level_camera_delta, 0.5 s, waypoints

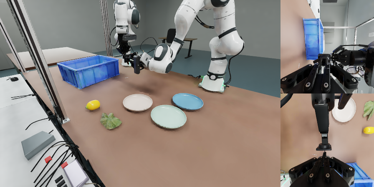R -132 224 998, -1 100 2, -66 1 -75, 2. L -89 234 957, -75 1 66, -1 -100 0, 18. Camera 479, 0 49 87, 100 0 0

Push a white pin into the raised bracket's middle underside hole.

R492498509498501497498 L498497503500501501483
